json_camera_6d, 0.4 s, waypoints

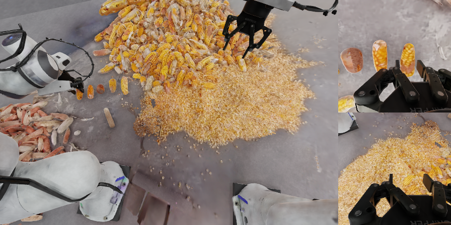R 229 -213 532, -24 73 64, -83 -49 25, 66. L -483 -113 801, 7 36 93, -98 21 -1, 41. Camera 703, -7 -36 -93
{"right": {"position": [0.229, -0.213, 0.532], "rotation": [-0.495, 0.470, -0.730, -0.835, -0.490, 0.250], "gripper": 0.066}, "left": {"position": [-0.483, -0.113, 0.801], "rotation": [0.201, 0.908, -0.368, -0.977, 0.212, -0.011], "gripper": 0.041}}

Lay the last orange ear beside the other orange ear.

{"right": {"position": [0.229, -0.213, 0.532], "rotation": [-0.495, 0.470, -0.731, -0.835, -0.489, 0.251], "gripper": 0.066}, "left": {"position": [-0.482, -0.129, 0.761], "rotation": [0.201, 0.908, -0.368, -0.977, 0.212, -0.011], "gripper": 0.040}}
